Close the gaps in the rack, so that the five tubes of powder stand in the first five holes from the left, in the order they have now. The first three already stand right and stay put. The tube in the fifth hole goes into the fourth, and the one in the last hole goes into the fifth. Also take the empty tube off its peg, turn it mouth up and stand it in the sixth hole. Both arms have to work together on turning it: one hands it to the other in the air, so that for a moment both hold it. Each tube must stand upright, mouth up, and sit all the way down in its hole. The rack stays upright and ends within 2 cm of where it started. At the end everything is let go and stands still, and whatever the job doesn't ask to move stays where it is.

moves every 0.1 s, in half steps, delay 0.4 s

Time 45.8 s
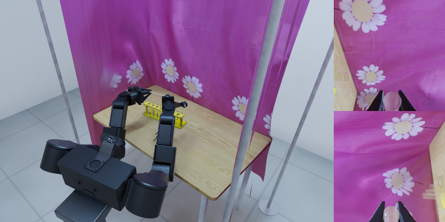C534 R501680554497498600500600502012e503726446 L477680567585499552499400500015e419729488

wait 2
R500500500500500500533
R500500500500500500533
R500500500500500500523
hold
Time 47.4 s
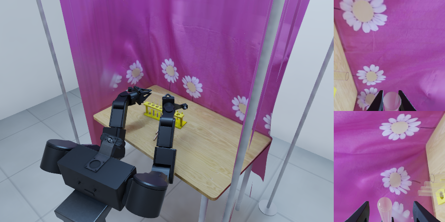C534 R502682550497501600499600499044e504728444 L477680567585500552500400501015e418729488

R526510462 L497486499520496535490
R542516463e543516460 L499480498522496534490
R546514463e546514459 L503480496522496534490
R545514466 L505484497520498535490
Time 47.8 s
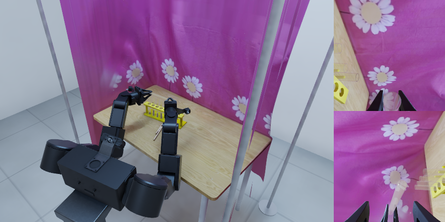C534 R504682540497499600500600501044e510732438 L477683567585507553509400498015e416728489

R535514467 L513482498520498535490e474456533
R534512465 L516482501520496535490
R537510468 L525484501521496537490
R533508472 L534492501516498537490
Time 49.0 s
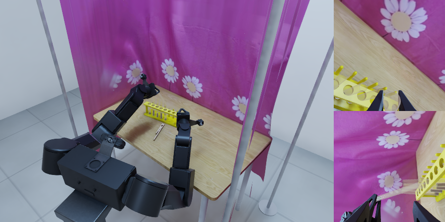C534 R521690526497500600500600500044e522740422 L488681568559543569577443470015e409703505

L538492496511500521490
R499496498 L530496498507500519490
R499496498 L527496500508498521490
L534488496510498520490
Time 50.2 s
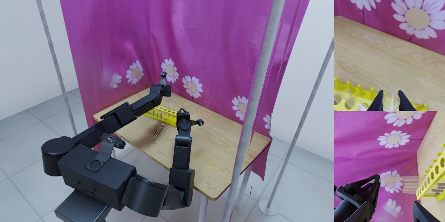C534 R521690525497499600500600501044e522740422 L502682570529549582595495469015e423684506

L512490494
L513488491
L513490491
L513488491
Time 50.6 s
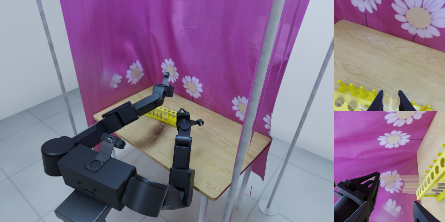C534 R521690525497499600500600501044e522740422 L503681570526549583595501470015e425682506

L513488491
L513488491
L513488491
L513488491
L512490492
L505494497
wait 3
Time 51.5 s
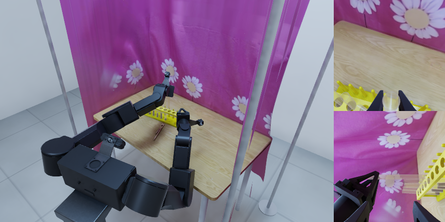C534 R521690525497499600500600501044e522740422 L504680569527548583595501469015e426681505

L503508501
L504516500502502499490
L504546500
L503570496
L502576495494502501490
L501570493494502501490
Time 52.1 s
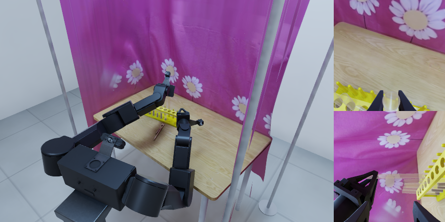C534 R521690525497499600500600501044e522740422 L505680569527548584595501469015e426681505

L500552496
L501554493
L499554494
L501544493
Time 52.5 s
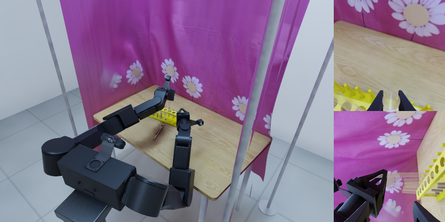C534 R521690525497499600500600501044e522740422 L505687570527546585595502468015e426686505

L501532493
L501528493
L501532493
L501536493
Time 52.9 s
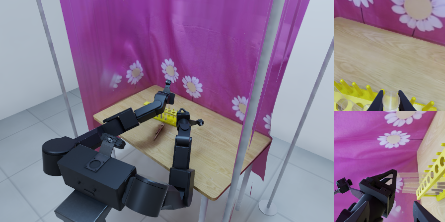C534 R521690525497499600500600501044e522740422 L505693570527546585595503468015e426690504

L501538493
L501534493
L501528493
L501524493
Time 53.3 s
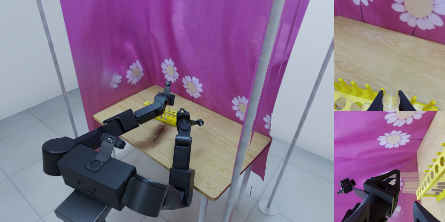C534 R521690525497499600500600501044e522740422 L505695570527545585595503468015e426691504

L501522493
L503520492
L502516495
L503506496
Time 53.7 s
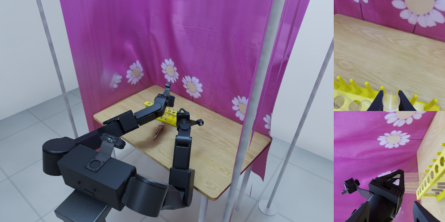C534 R521690525497499600500600501044e522740422 L505697570527546585595503468015e425693504

hold
L503502496
L501502497
L503502496
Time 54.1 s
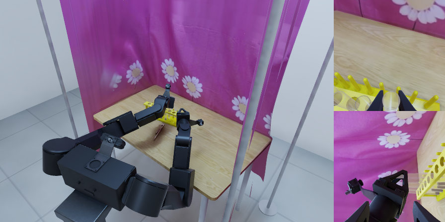C534 R521690525497499600500600501044e522740422 L505699570527547584595502468015e425694503

L503502496
L503502496
L503502496
L503502496
L503502496
L501504497
L502504499
L502504499
hold
L500504500
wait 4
L498506501
L498508501
L498522501
L498536501
L498544501
L500542500
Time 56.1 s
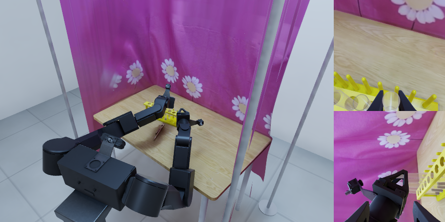C534 R521690525497499600500600501044e522740422 L505700569528547584595502468015e425694503

L499522503
L496516502
L496516502497500504514
L496516502497500504510
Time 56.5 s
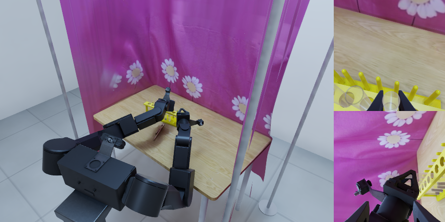C534 R521690525497499600500600501044e522740422 L506705569528546584595501467015e425698502

L496516502499500503508
L495510503
L495506503
L496504505
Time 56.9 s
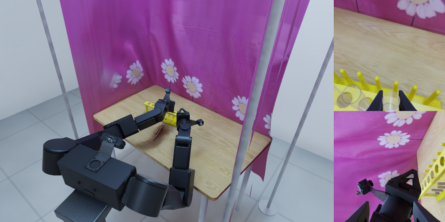C534 R521690525497499600500600501044e522740422 L506706569529546584594501467019e425699502

L490496489
L485488474
L481472454
L474462448
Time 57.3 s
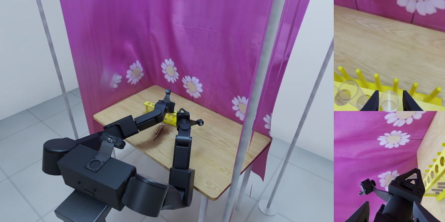C534 R521690525497499600500600501044e522740422 L506707569529546584594501467023e425699502

L474464457507502501500
L476470463506506499516
L476474470506508499516
L471478479507506501511
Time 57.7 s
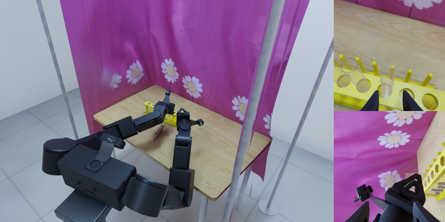C534 R521690525497499600500600501044e522740422 L505706561528549582595500467023e423700502

L474484484505504502500
L480488488
L484492495
L484494499505502502500
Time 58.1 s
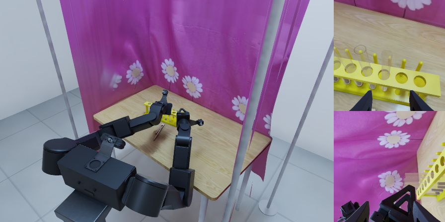C534 R521690525497499600500600501044e522740422 L502701553533548582593499463038e418700504

L481492498505502502500
L478494496504502500500
L479492495504504500500
L481494494
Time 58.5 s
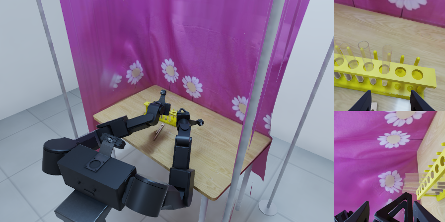C534 R521690525497499600500600501044e522740422 L500699550535547581592499461039e416700505

L482494500
L487496505
L488498508
L487498509
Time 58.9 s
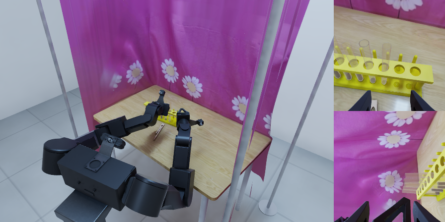C534 R521690525497499600500600501044e522740422 L499698548538546580591498458039e413700505

L487498509
L487498509
L487498509
L487498509
L490498507
L496498502
hold
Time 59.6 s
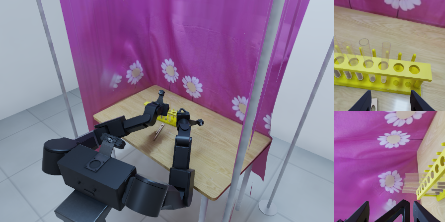C534 R521690525497499600500600501044e522740422 L498697547538546580591498458039e412700505

hold
hold
hold
hold
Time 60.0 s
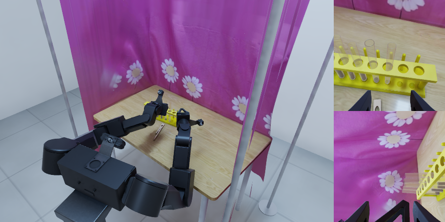C534 R521690525497499600500600501044e522740422 L497697548537546581591499458039e412700506

hold
hold
hold
hold
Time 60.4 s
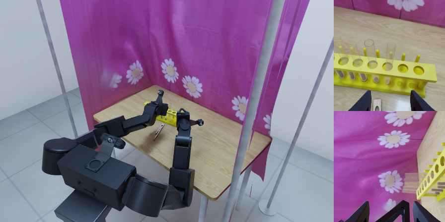C534 R521690525497499600500600501044e522740422 L497697548537546581591499458039e412700506

hold
hold
hold
hold
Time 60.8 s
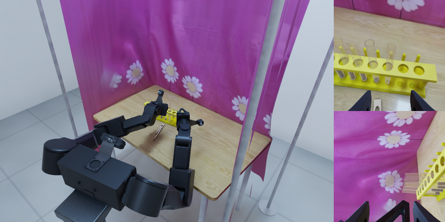C534 R521690525497499600500600501044e522740422 L497697548537546581591499458039e411700506

done
